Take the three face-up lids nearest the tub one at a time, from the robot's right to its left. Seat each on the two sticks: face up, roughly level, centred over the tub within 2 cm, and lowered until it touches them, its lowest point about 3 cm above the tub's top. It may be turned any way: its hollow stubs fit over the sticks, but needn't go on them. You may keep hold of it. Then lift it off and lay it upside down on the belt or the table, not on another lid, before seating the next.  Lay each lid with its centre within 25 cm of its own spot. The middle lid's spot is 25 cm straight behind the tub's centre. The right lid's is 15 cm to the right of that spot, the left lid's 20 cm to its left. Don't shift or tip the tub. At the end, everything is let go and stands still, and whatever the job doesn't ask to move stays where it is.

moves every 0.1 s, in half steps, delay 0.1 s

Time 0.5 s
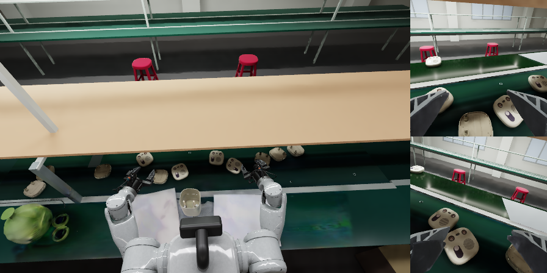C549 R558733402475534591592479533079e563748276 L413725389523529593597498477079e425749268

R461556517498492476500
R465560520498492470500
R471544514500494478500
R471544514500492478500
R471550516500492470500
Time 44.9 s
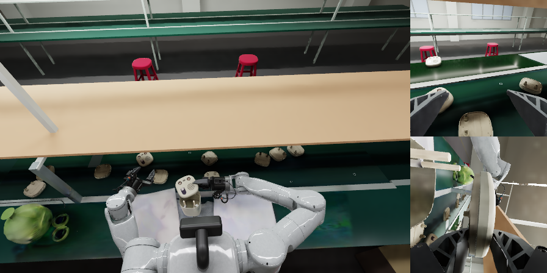C549 R479720362400497499503401489024e602690320 L413725389523529593597498477079e425749268

R512518475496498504490
R503528488
R500528494
R500522494
R500518496
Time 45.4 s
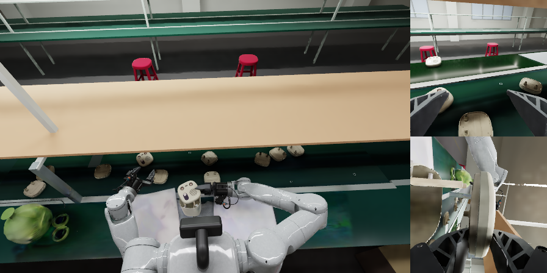C549 R480724358400496498505401491024e603691318 L413725389523529593597498477079e425749268

R500518498
R500516498
R500516496
R500516496
R500516496
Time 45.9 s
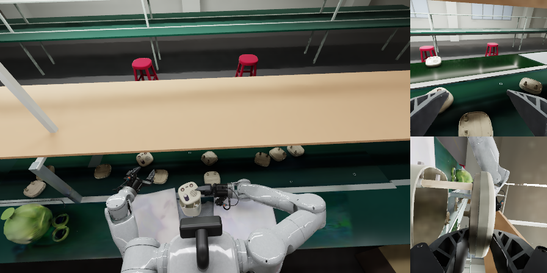C549 R481727358400495498505401491024e603693319 L413725389523529593597498477079e425749268

R498512496
R498510496
R500510496
R500510496
R500510496
R500510496
R500508496
R500506496
R500512498
R500518498
R500518498
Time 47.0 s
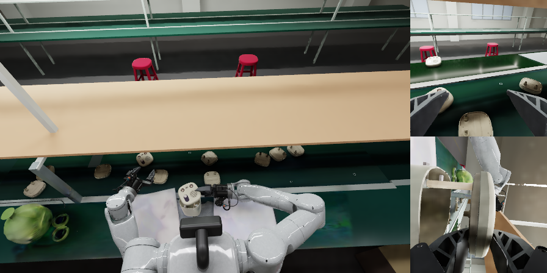C549 R481729358400495498505401491024e602693319 L413725389523529593597498477079e425749268

R500512496
R500506496
R500504498
R500504498
R500504498
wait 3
R500488498
R500472498
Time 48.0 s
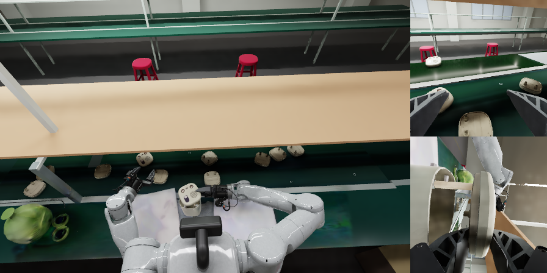C549 R481730358400496498505401491024e602693319 L413725389523529593597498477079e425749268

R496454506484500497490
R491444517468502496490
R484454535466502496490
R477468547466504496490
R472480552466504496490
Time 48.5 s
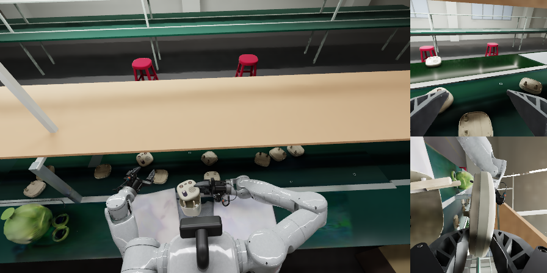C549 R478724362400501500499401515024e602689320 L413725389523529593597498477079e425749268

R472482552466504498490
R474486552466506498490
R474488550466506496490
R474490550466506496490
R474490550466506498490
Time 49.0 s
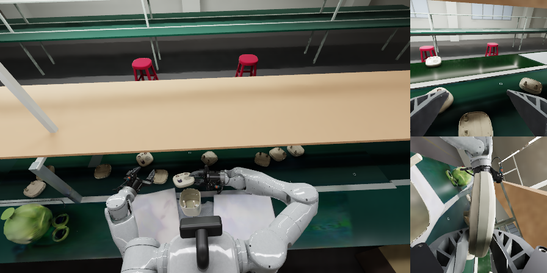C549 R472723375400508504495412548024e596687328 L413725389523529593597498477079e425749268

R474494550466508498490
R475498548464508498490
R475502546464508498490
R477506547466508496490
R479508545466510498490
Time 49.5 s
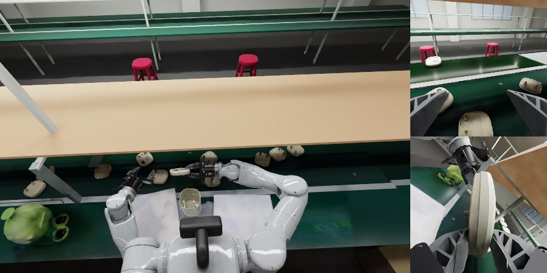C549 R466726386401514506496434575024e587685336 L413725389523529593597498477079e425749268

R479510545466512498490
R479514543464510498490
R479516541464510500490
R479518539466512500490
R482520535466514500490
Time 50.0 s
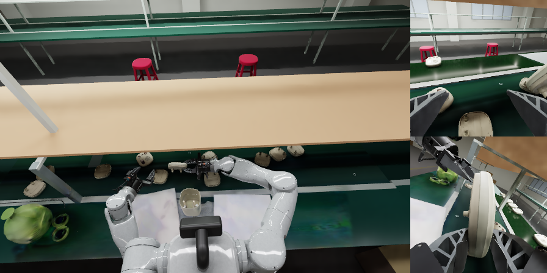C549 R462732396403521510501463593024e579687341 L413725389523529593597498477079e425749268

R482520533466514500490
R484522533464514500490
R484522531464514502490
R484522531466514502490
R484522529466514502490
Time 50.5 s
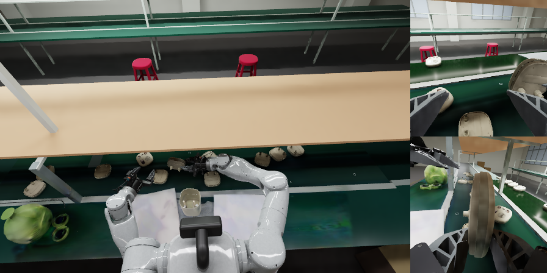C549 R458741403405527513512496599024e572691344 L413725389523529593597498477079e425749268

R484522529466516502490
R486522527466516502490
R486524525466516502490
R486524525466516502490
R487524521466518502490
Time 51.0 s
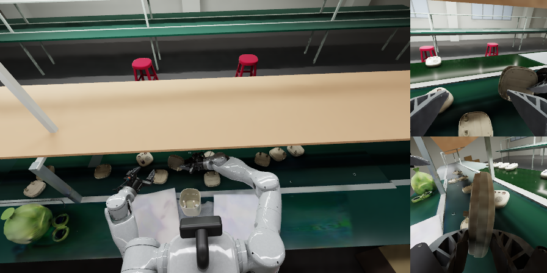C549 R455749409407533516526527593024e565696346 L413725389523529593597498477079e425749268

R489524519466518502490
R491526519466518502490
R491526517466518504490
R491526515466520504490
R493528514466520502490
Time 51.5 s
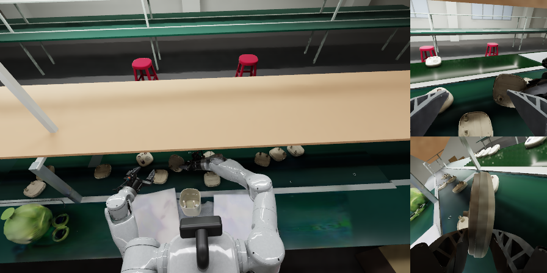C549 R453759413410539519540557572024e558702346 L413725389523529593597498477079e425749268

R495526510468520504490
R495522510468520504490
R495524508466520504490
R495518508468520504490
R498518504468522504490
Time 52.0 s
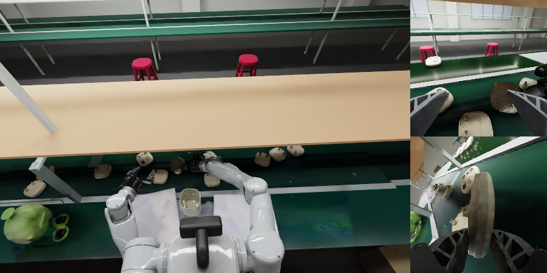C549 R453768414413545522550575543024e554707344 L413725389523529593597498477079e425749268

R498514504468522504490
R496510502468520506490
R494506502468522506490
R498508504468522504490
R496504502482512505490
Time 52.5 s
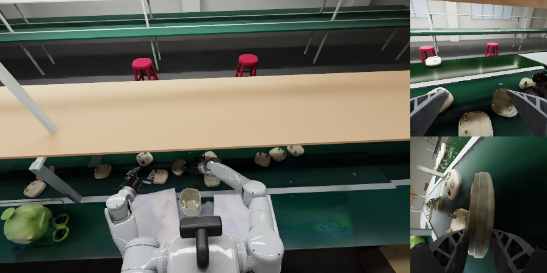C549 R453773414417551524554584508024e553711343 L413725389523529593597498477079e425749268

R496500504496504504490
R494504502500502502514
R492506501500500500510
R492508499498500500522
R496506500500502500515
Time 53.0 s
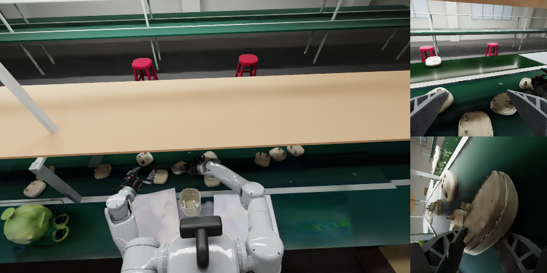C549 R452775414417550524553585506037e552713342 L413725389523529593597498477079e425749268

R502502498500502502522
R506500496500500502515
R522492494500500500516
R535486488500500500509
R547464489500502502512
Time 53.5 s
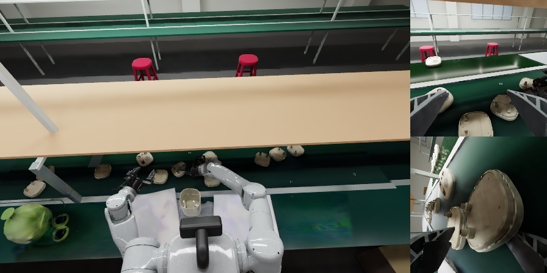C549 R454776412417551524553584507068e555713341 L413725389523529593597498477079e425749268

R549446489500502502509
R541416493500502502505
R530394498
R514422503
R504466504
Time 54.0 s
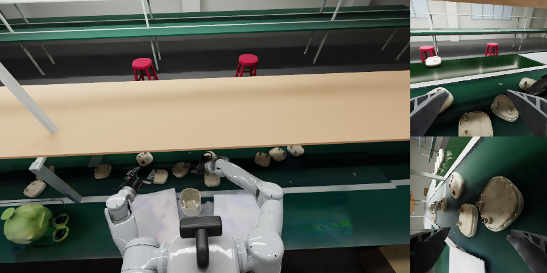C549 R465759410417550525553585506078e570708339 L413725389523529593597498477079e425749268

R500494500
R500494502
R500494502
R500496502
R502496502
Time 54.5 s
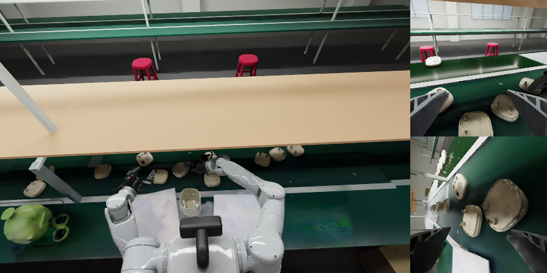C549 R465759410417550525553585505078e571708339 L413725389523529593597498477079e425749268

hold
hold
hold
hold
hold
hold
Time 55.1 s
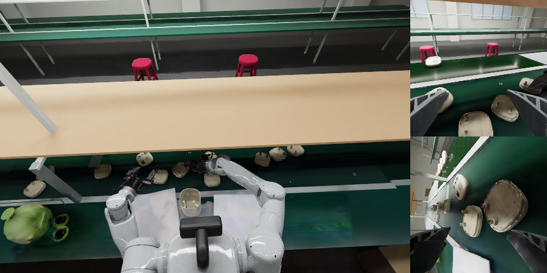C549 R465759410417550525553585505078e572707339 L413725389523529593597498477079e425749268

hold
hold
hold
hold
hold
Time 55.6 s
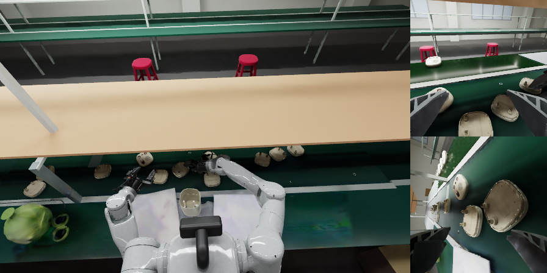C549 R465759410417550525553585505078e572707339 L413725389523529593597498477079e425749268

hold
hold
hold
hold
hold
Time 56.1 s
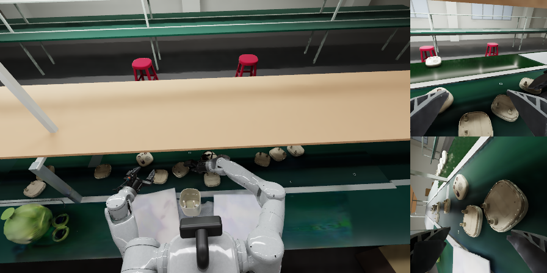C549 R465759410417550525553585505078e572707339 L413725389523529593597498477079e425749268

done
